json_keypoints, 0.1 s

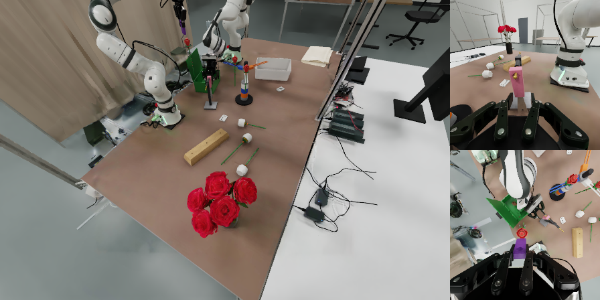R -27 -165 522, -1 -6 -100, 91 -41 1, 29. L 129 -166 158, 34 -84 -43, -93 -38 0, 46. Camera 871 -1132 882, -33 50 -80, 86 50 -5
{"right": {"points": [-25.6, -158.0, 641.7, -49.8, -154.5, 521.6, -5.0, -174.8, 522.1]}, "left": {"points": [87.5, -65.5, 209.3, 98.1, -178.5, 158.2, 159.2, -153.5, 158.3]}}

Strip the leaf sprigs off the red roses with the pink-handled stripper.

{"right": {"points": [-25.6, -158.3, 641.6, -36.6, -160.8, 521.7, -18.4, -169.1, 521.9]}, "left": {"points": [79.9, -27.7, 232.2, 93.4, -141.1, 182.5, 153.9, -114.4, 182.1]}}
